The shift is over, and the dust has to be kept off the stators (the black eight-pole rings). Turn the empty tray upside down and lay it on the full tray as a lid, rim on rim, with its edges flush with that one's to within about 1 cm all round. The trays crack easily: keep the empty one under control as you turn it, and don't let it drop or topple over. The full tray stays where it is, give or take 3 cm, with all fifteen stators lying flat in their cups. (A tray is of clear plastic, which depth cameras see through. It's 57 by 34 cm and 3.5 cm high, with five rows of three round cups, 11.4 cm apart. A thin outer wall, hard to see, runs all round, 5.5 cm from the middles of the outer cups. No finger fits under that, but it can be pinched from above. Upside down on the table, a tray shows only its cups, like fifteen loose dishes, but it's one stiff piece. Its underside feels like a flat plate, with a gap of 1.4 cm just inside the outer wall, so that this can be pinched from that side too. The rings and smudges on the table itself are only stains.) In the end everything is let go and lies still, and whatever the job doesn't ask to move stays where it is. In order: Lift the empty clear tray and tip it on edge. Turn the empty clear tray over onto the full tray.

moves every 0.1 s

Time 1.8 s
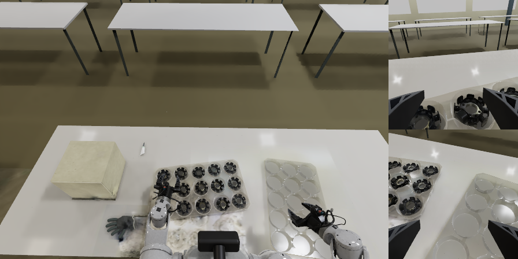C552 R625751323474561575594499534080e613717202 L466779380513527595599503485081e453771238

R497506507498501503500
R495512514497502506500
R489522525494503509490
R487530533491505512490
R483539541488505513484
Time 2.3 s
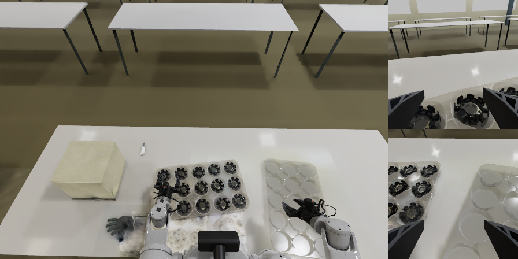C552 R621762334470565570595517525069e623719214 L466779380513527595599503485081e453771238

R483545545485506512489
R483548545482506508481e540490566
R486550543480506503486e537477575
R490549534479506496481
R493545527480507491488
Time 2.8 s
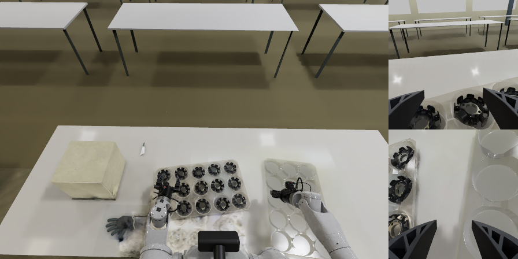C552 R615786355475583550596527502039e639714246 L466779380513527595599503485081e453771238

R495537519483507487493
R497532511485506484500
R497524505488505486500
R498518501491504488500
R499512500495502492500
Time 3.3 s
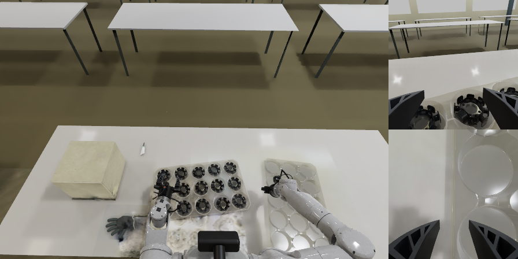C552 R615799359501594533599504487035e640704272 L466779380513527595599503485081e453771238

R498508499497501495500
R500504499498501498500
hold
hold
hold
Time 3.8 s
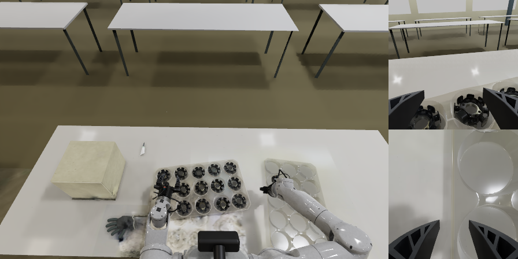C552 R615800359504595531599500486035e639703276 L466779380513527595599503485081e453771238

hold
R500507499
R501513499
R502518499
R502521499
R501520499
